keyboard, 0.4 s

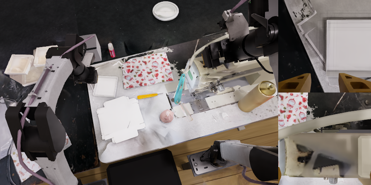R 235 479 342, -12 88 46, 97 0 26, 94. L -254 688 380, 0 98 19, 100 1 -8, 28. Camera 780, -5 91 41, 100 5 0

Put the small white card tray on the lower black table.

L> d2 f21 w5 x1
